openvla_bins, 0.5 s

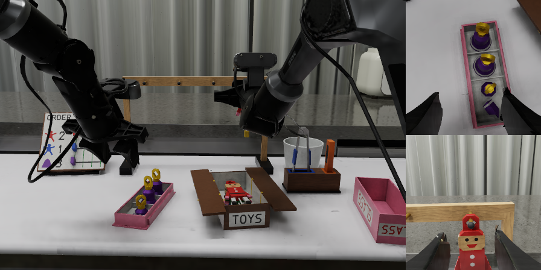R 102 -106 832, 1 -35 94, 100 0 -1, 40. L -149 41 670, 21 70 69, 92 10 -38, 50. Camera 323, 0 -97 -25

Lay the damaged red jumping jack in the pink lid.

129 122 146 129 127 126 101 128 128 128 128 128 128 128
